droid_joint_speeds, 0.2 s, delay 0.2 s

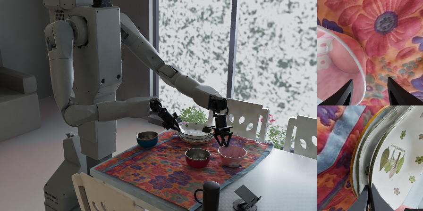R joints -18 -14 59 93 69 -9 50, 479 186 63, 44 48 -76, 50 57 65, 4. L joints 42 19 -39 -53 -54 -12 62, 771 168 70, 29 -17 -94, -82 46 -34, 44. Torso joints -215. Base. Head 0 56. Camera 1579 -1377 908, -59 73 -34, 78 63 0

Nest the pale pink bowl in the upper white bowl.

[0.02, -0.01, 0.00, 0.02, -0.02, 0.00, 0.03, 0.81, 0.03, -0.04, -0.01, 0.06, -0.02, 0.00, -0.06, 1.00, 0.000, 0.000, 0.000, 0.00, 0.00, 0.00]
